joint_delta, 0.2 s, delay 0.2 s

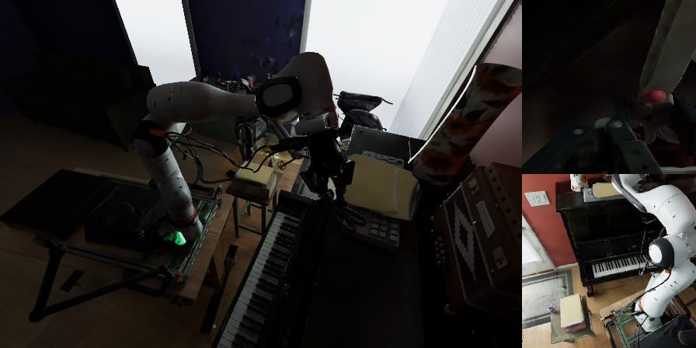R joints 44 -6 -44 -84 -38 103 58, -172 -608 663, -56 -34 -76, 53 -85 0, 34. Camera -556 -518 1102, 69 17 -70, 23 -97 0

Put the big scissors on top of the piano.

R440605443553590593428490
